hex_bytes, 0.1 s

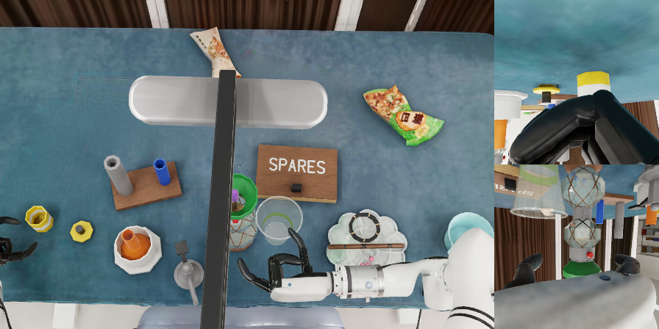R 38 1028 303, -49 26 83, -86 1 -51, 100, tips -2 74 140, -10 163 144, -18 70 92, -34 75 80, -51 77 69. L -466 1152 363, 62 52 58, -67 -4 74, 57, tips 0 89 128, 16 138 147, 20 69 88, 37 74 78, 53 77 69. Camera 1209, 0 91 42, 100 0 0

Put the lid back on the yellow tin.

8008008008008008000388008008008008008008008008008008008008008008007AC78182A83783B83E851800800800800800800800800800800800800800800800
